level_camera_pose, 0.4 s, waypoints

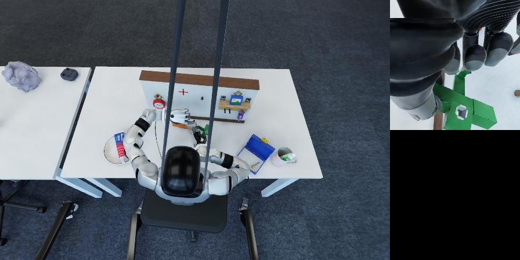R 60 928 475, 51 73 46, -80 21 56, 17, tips -41 77 128, -38 108 127, -32 75 77, -47 78 73, -57 81 60. L -7 860 530, 58 79 21, 79 -48 -37, 35, tips 12 73 133, 10 121 131, 14 81 76, 29 84 75, 42 84 66. Camera 1057, 2 88 48, 100 -2 0
R515732369551573546420521556017t500500500i500500500m500500500r500500500l500500500 L498715382558579521579452463035t500500500i500500500m500500500r500500500l500500500

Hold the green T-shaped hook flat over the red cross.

R508731373559561553420537547000 L499714383558579521579451463036
